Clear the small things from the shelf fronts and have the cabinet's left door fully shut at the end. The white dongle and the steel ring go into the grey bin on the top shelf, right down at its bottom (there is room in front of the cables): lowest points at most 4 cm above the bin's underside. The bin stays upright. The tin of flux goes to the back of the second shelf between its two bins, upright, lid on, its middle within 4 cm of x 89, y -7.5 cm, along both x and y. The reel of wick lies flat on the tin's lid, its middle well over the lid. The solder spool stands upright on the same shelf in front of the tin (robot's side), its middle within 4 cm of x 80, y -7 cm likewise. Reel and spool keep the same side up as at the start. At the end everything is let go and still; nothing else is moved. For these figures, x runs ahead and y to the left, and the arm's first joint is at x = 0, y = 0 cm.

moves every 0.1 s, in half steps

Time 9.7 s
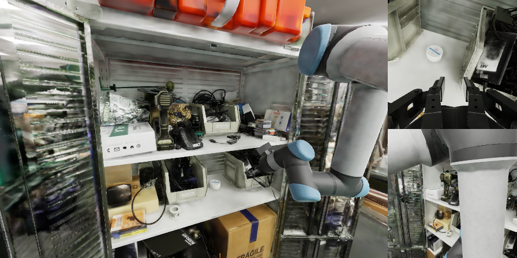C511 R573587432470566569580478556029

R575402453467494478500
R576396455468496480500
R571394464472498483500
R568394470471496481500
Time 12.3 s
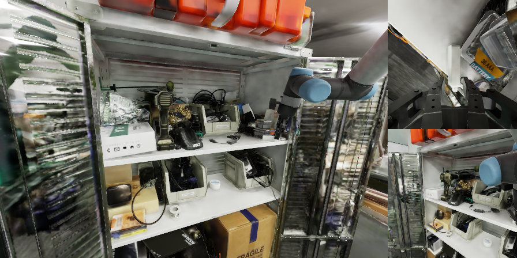C511 R604545440495595530541475588029

R496520506
R497510504
R499504503500502500471
R499504503500502500471
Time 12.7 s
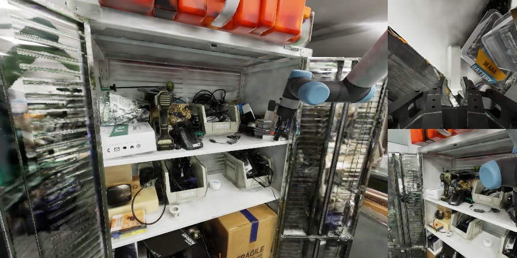C511 R603547440495595530541475588022

R498502501500500500473
R499502498500500500483
R499502498500500500483
R500502500500500500483
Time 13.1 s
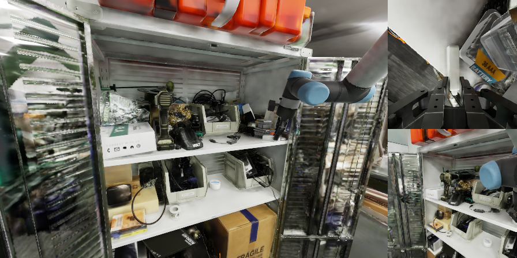C511 R603547440495595530541474587017

R498494496
R497484495497498499490
R494476492494494501490
R491474491492490502490
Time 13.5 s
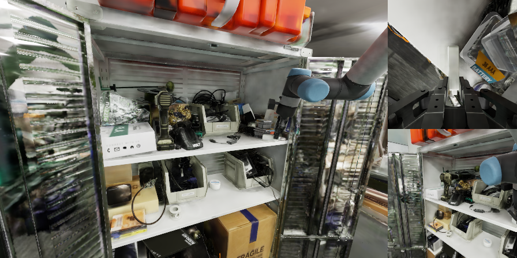C511 R603545439494596528539477589016

R475464490498486501490
R463456487504484498490
R435450489515484495490
R419452492525484492490
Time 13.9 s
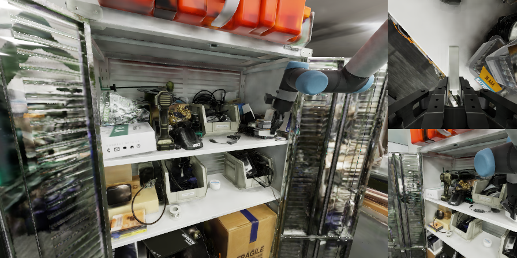C511 R594538437493595531530473591016

R395454495532480489490
R386454497534474488490
R377456499533468486490
R376456500532464487490
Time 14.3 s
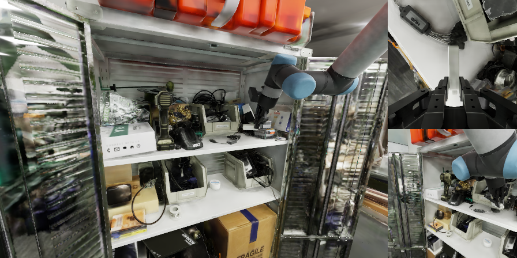C511 R573531437493587549512452587016

R376456500529464486490
R375458498529464486490
R383464496527468487490
R388466498525468488490
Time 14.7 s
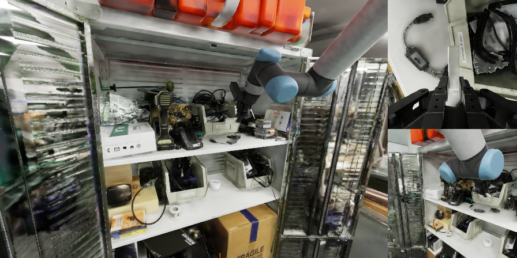C511 R551524437488578561489438577016

R408470498520476490490
R422474500516478492490
R449482500511486495490
R465488501509490496490
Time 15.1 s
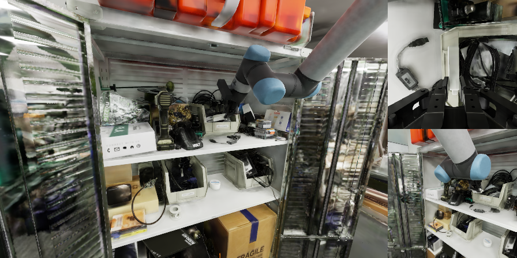C511 R538520436483573566476432569016

R485494501
R494496501
hold
hold
R502498517505500496490
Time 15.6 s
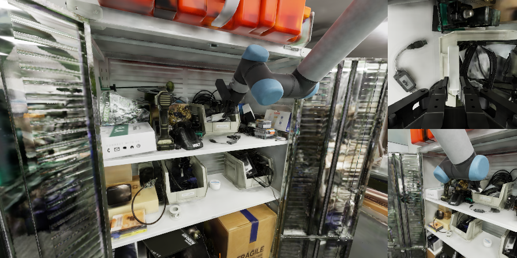C511 R537519436483572567475431568016

R504500531507500492490
R501502553513500489490
R498506561515500490490
R489510561511496490490
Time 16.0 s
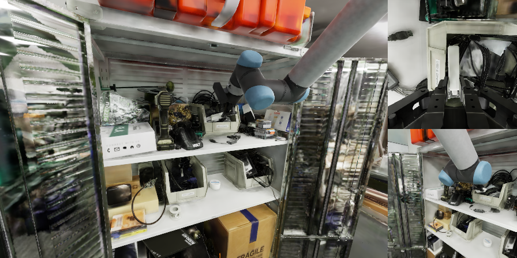C511 R536520446487567573471427562016

R486514553506494490490
R485518543493488486490
R486524536486486480490
R488524526477484475490
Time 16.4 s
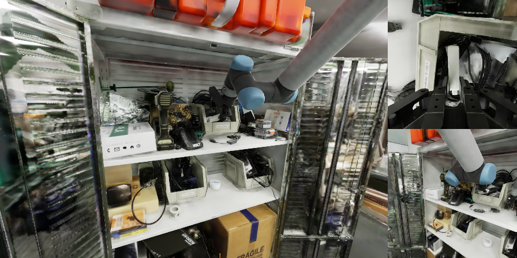C511 R534523453489572569459434562016

R489522523476486474490
R493518517474488473490
R493518512472488474490
R494518510470488474490
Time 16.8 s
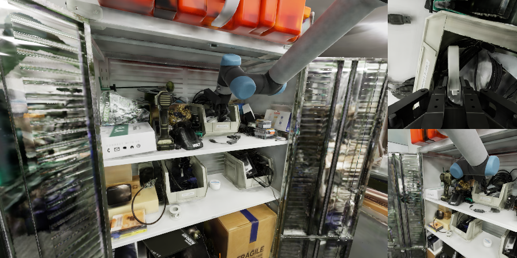C511 R532526457497583555444453568016

R494516510470488474490
R494516510470486474490
R491516509470484474490
R490518507472484478490
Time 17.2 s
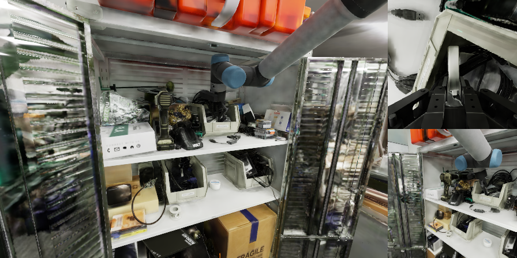C511 R531529458507592539432476569016

R490520507472486478490
R495520503477488484490
R496516500483492488490
R498508496491496495490
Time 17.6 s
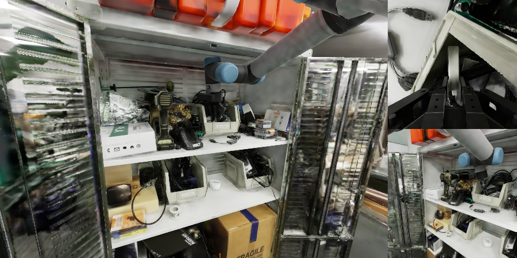C511 R530531459513595527426492566016

R499504498
hold
R500504500
R500504500
hold
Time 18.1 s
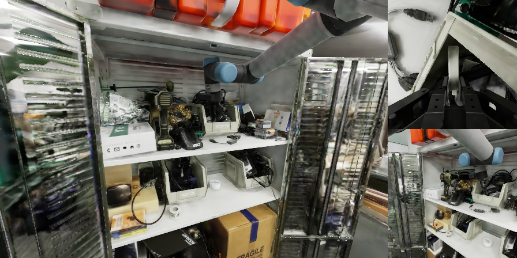C511 R530532459514596526425493566015

R502502499500500500514
R502502499500500500505
R500502500500500500505
hold
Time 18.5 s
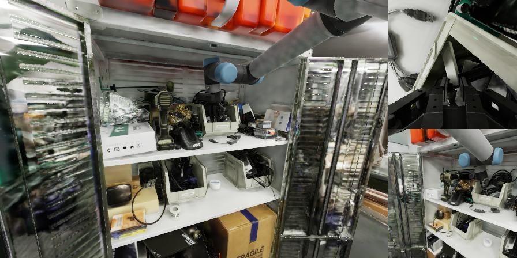C511 R530532459514596526425493566020

hold
hold
hold
R503500492497504499500
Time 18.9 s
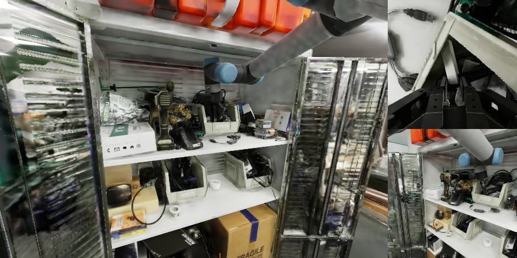C511 R530532459514596526426493566020

R506500486495506498500
R507500483494508496500
R506496484494508496500
R502492490496506497500
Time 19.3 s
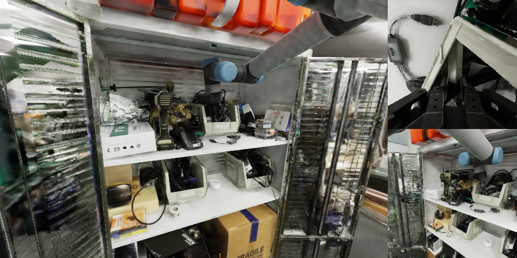C511 R531533456517596521429497570020

R500494496
R498494501
R498494501
R500496500
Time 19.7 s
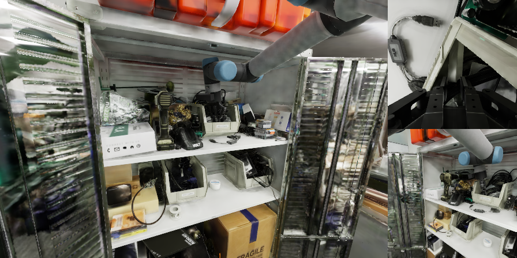C511 R531532456517596520429498571020

hold
hold
R498496501
R500496500
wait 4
R506494504508502498500
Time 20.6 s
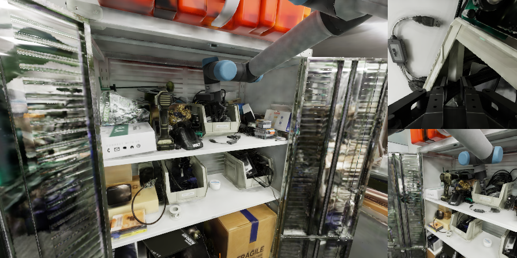C511 R531532456517596521429497571020

R512488506515504499500
R519482507524508499500
R522482505529512500500
R527482505532514502500
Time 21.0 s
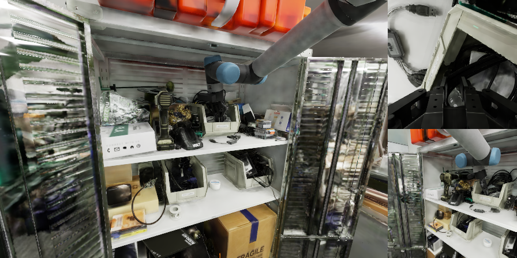C511 R535529457519592534433487573020

R526482503534514506500
R522484500535512512500
R522484500534512515500
R521488497532510520500
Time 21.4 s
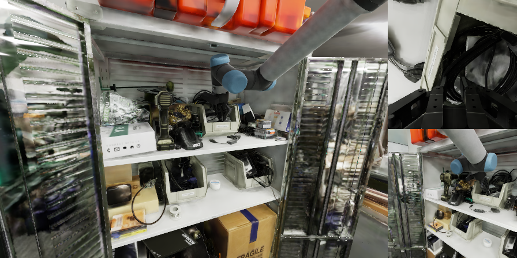C511 R538526457516584552441466573020

R518488496529508524500
R519488493528508526500
R521488492525508528500
R523490489521508530500
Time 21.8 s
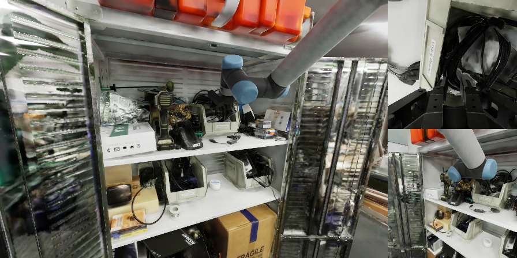C511 R541524456507576565450447568020

R524492484516510532500
R524498482509512533500
R526502481505514533500
R528508480500516533500
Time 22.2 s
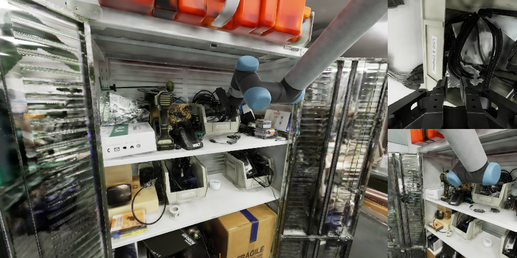C511 R546523453496571570470432567020

R529510477497518535500
R536514474494524538500
R542518471494530543500
R552522470496540546500
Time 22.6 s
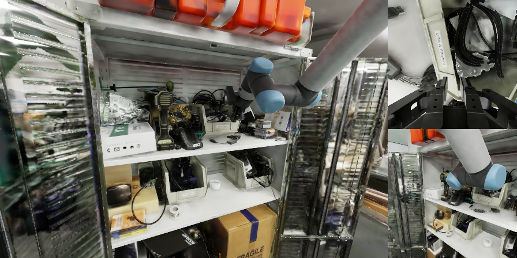C511 R552526448489571569499430572020

R560522473498546547500
R571522477503554547500
R576524479506560548500
R577528481507564548500
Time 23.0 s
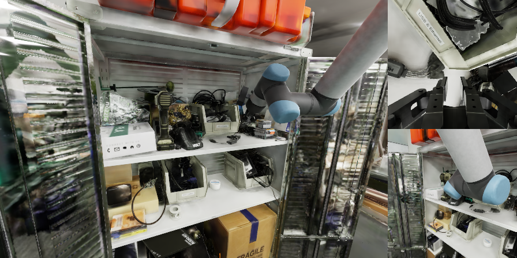C511 R565529444493567574543435563020

R577530481505566547500
R575532482505568547500
R575532482505568547500
R574534482505568547500
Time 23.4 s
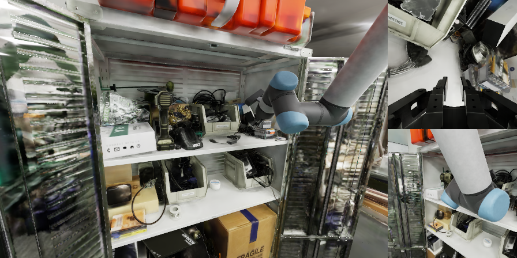C511 R578534441506564577581452533020

R575534482505568547500
R572534483504566545500
R568534485503562543500
R565534487501556539500
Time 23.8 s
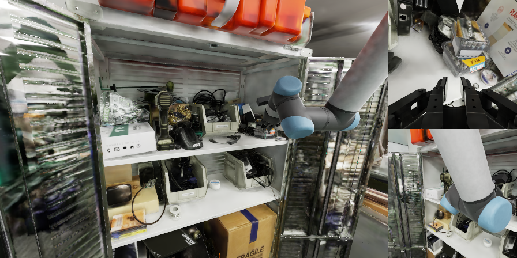C511 R591538438519565574597478494020

R565534487503554539500
R558532487502546532500
R550532489500538527500
R534526492497526517500
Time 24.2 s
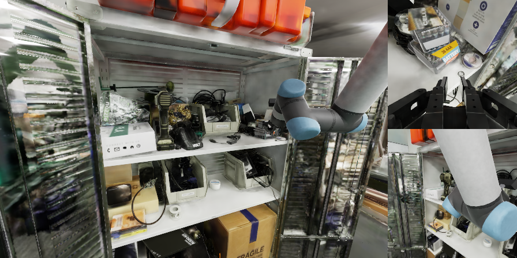C511 R600542437526568569594497467020

R526522494497518512500
R512514497498508505500
R507512497
R501510497
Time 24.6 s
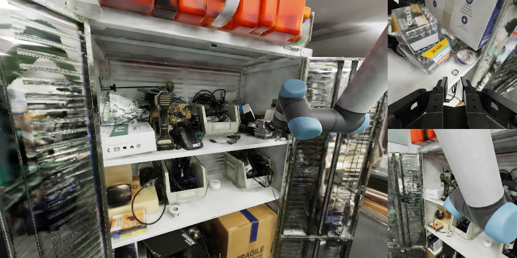C511 R603543436527569567593500462020

R501510497
R501508497
R501508497
R502506499
R500506500
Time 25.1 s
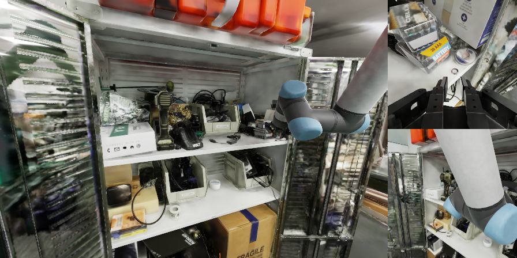C511 R603544436527570567593500462020

hold
hold
hold
hold
R507502514
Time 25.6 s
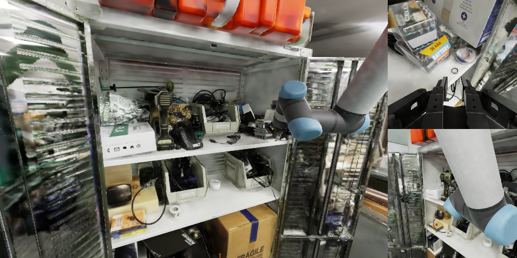C511 R603544436527570566593500462020

R514506529
R520512546
R522514551
R519516540
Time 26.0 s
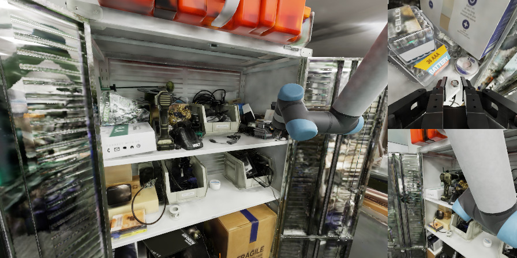C511 R606546444527570567593500462020

R514516524
R506514508
R502512504
R500508500
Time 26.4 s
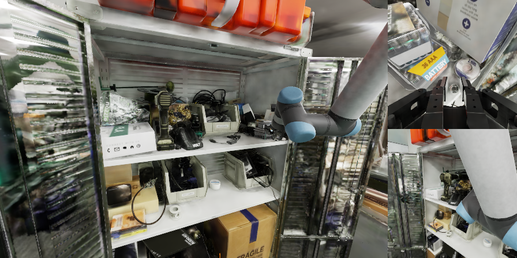C511 R607548446527570566593500462020

R500508500
R500500500
R500500500
R502492504
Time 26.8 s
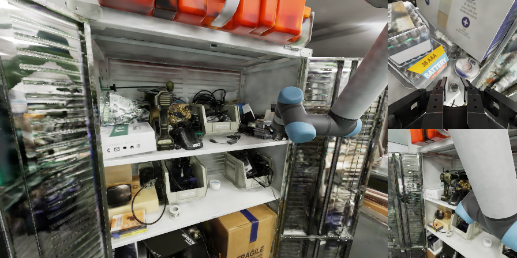C511 R607549445527570566593500462020

R501492502
R501492502
hold
hold
hold
R501498502
hold
hold
hold
hold
R500502500
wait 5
R500502500
R500504500
hold
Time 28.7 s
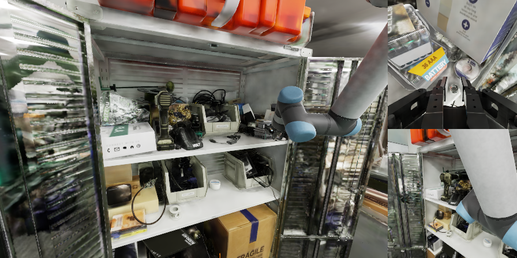C511 R607548446527570566593500462020

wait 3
R500502500
R500504500
R500504500
hold
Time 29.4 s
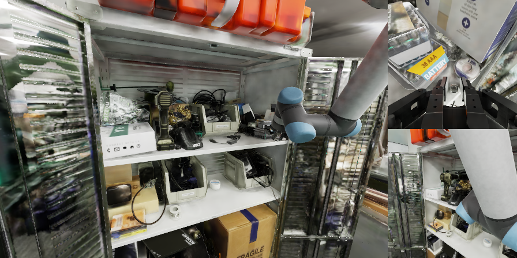C511 R607549446527570567593500462020

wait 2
R499502498
R499504498
R499504498
hold
R499504498
R499504498
R499504498
R499504498
R499504498
R499504498
hold
R499502498
R499502498500502500479
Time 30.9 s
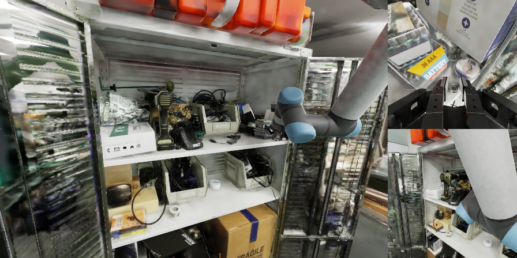C511 R607549446527569567593500462020

R500502500500502500479
R500502500500500500481
R497502499498498501487
R499502498498500501487
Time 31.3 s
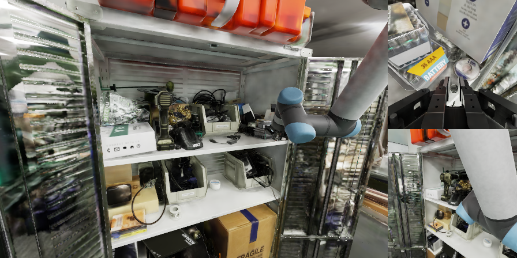C511 R607549446527569567592500462014

R499502498498500501487
hold
hold
hold
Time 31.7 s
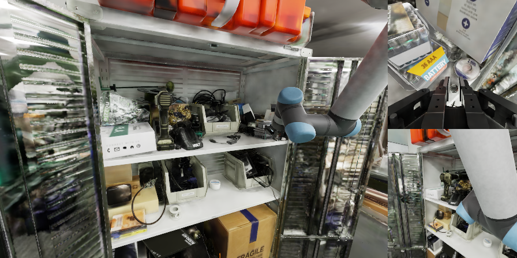C511 R607549446527569567592500462014

hold
R498488492496500497490
R497474488496500495490
R489458477489496490490
R481450469484492485490
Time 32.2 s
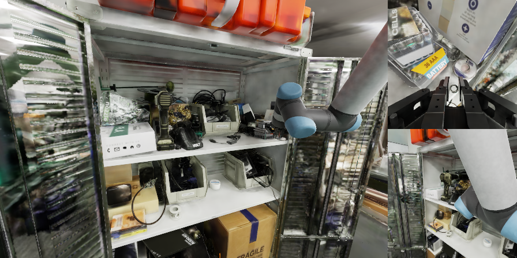C511 R607546444529571564593497462013

R461446465481482485490
R449446467484474485490
R426450480492466493490
R416454492498464496490
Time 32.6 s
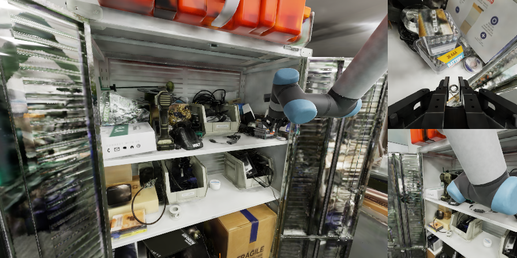C511 R596536438524575562597485480013

R397458507503462501490
R386458513504460503490
R379458516503458501490
R380458518501458497490
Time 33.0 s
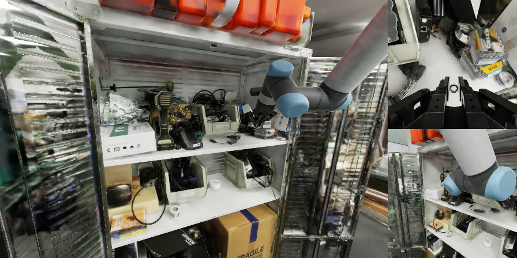C511 R576530440507575566599486505013

R389462518499462494490
R397464516497464495490
R417470513497472495490
R430474511497476495490
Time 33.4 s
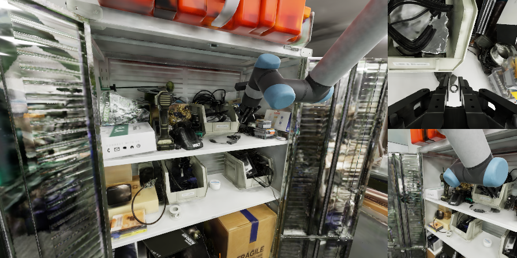C511 R559525443496576565595483526013

R452480507498484496490
R467486505498488496490
R483492502
R492494502
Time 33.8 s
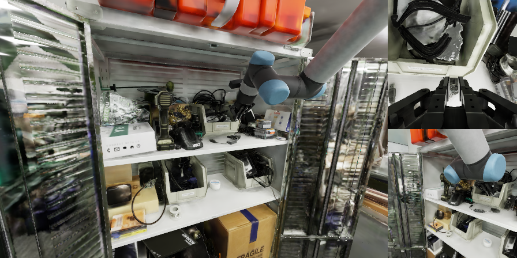C511 R554524444493577564593481532013

R497496499
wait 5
R495498513500506496490
R491498527501512488490
R482500546499520480490
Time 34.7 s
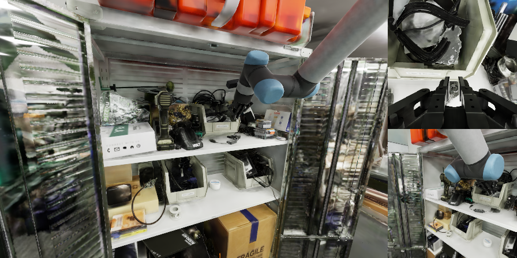C511 R553523447500577564593477528013

R479504554497524475490
R477508553492522475490
R480512545487518477490
R482518533479512484490
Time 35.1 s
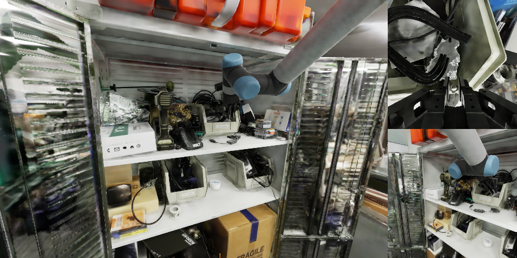C511 R549524456519579559592464518014

R483524526472510487490
R485530516466506490490
R486530511463506491490
R487532506462504494490
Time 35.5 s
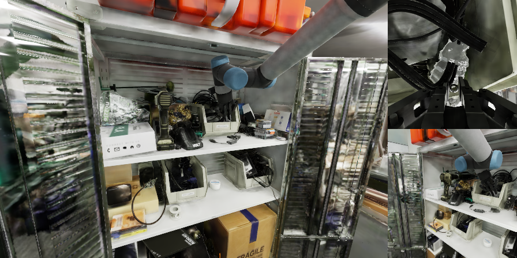C511 R546528459527588540590462522014

R488532503461504497490
R491536500462502496490
R493536499463502498490
R495536498470502497490
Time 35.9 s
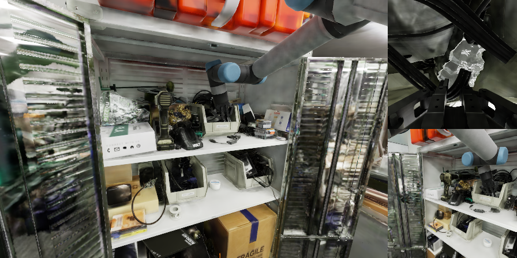C511 R544533459530594518589466529014

R496536497475502499490
R499532498481502498490
R499530498484500499490
R500518500491500500490
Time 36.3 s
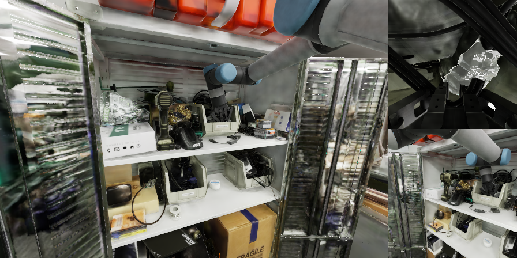C511 R543538458531595507589469533014

R502512499
R503506501
R503504501
R503502501
R503504501
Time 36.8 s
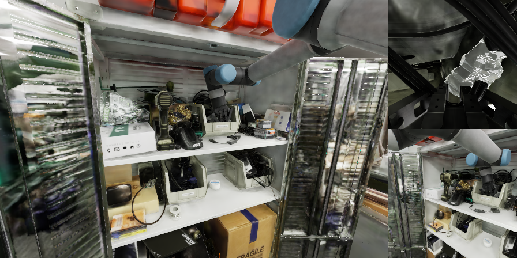C511 R543538458531595506589469533014

hold
hold
R502502499500502500514
R500502500500500500508
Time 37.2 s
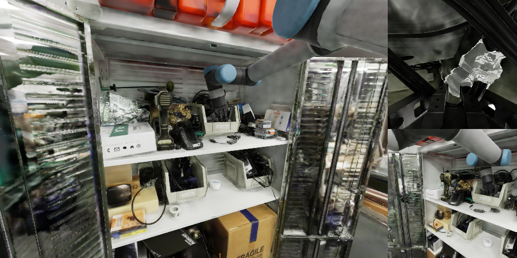C511 R543538458531595506589469533014

R500502500500500500508
hold
hold
hold
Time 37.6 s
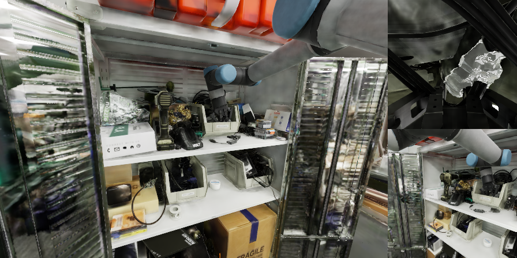C511 R544538459531595506589469533021

hold
R500490500504502500500
R503480501512502501500
R504470503521504501500
